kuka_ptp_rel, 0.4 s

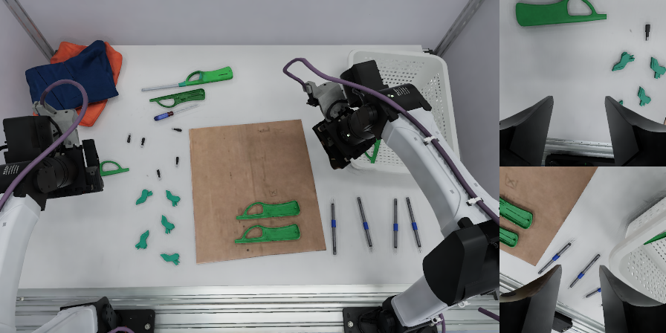R joints 15 102 91 -65 -7 -22, 339 -203 156, 20 19 -96, 62 -79 -3, 44. L joints 8 73 61 -49 0 1, 277 347 151, 48 5 -88, 12 -99 1, 54. Camera 10 10 870, 39 -2 -92, -1 -100 1

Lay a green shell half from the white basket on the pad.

R: PTP_REL {A1 -10.37, A2 13.95, A3 18.23, A4 -3.97, A5 4.41, A6 14.77}
R: GRIP(42.7)
L: GRIP(53.6)
